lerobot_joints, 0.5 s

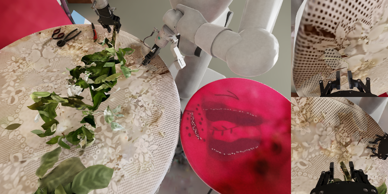R joints 140 55 -137 -113 14 -68 71, 299 -237 212, -15 2 -99, -37 93 8, 32. L joints -85 10 111 -120 84 -51 -41, 257 -95 46, 28 -36 -89, 95 0 30, 16. Camera 739 307 801, -37 -34 -87, -59 80 -6
{"right_j1.pos": 139.7, "right_j2.pos": 55.5, "right_j3.pos": -137.3, "right_j4.pos": -112.7, "right_j5.pos": 13.5, "right_j6.pos": -68.0, "right_j7.pos": 71.5, "right_grip.pos": 46, "left_j1.pos": -84.7, "left_j2.pos": 10.2, "left_j3.pos": 110.9, "left_j4.pos": -119.7, "left_j5.pos": 84.0, "left_j6.pos": -51.1, "left_j7.pos": -40.9, "left_grip.pos": 22}

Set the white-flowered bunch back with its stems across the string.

{"right_j1.pos": 140.2, "right_j2.pos": 54.7, "right_j3.pos": -138.5, "right_j4.pos": -114.6, "right_j5.pos": 9.8, "right_j6.pos": -65.3, "right_j7.pos": 67.4, "right_grip.pos": 0, "left_j1.pos": -95.0, "left_j2.pos": 20.5, "left_j3.pos": 114.4, "left_j4.pos": -128.4, "left_j5.pos": 78.8, "left_j6.pos": -52.4, "left_j7.pos": -34.5, "left_grip.pos": 42}
